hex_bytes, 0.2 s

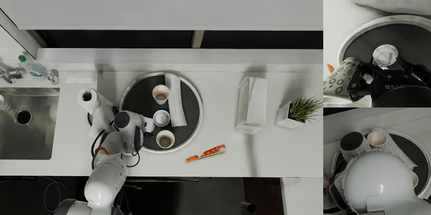R -85 1349 302, 23 96 15, -54 0 84, 88. Camera 1389, 0 96 28, 100 0 0

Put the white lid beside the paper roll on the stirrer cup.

80080080080080080074F
